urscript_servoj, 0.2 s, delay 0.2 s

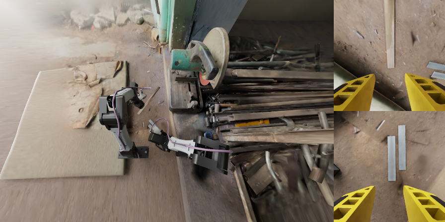R joints 71 85 23 -5 12 25, 117 31 120, 32 29 -90, 68 -73 1, 44. L joints 1 121 76 -42 1 34, 384 203 116, 5 -1 -100, -54 -84 -2, 48. Camera 39 -5 886, 35 -5 -94, -2 -100 4
servoj([1.2396, 1.4811, 0.4015, -0.0898, 0.2095, 0.4434]) # right
rq_move(137) # right
servoj([0.0178, 2.1176, 1.3239, -0.7270, 0.0138, 0.5875]) # left
rq_move(127) # left

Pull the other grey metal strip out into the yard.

rq_move(135) # right
servoj([0.0211, 2.1088, 1.3348, -0.7954, 0.0088, 0.5909]) # left
rq_move(126) # left
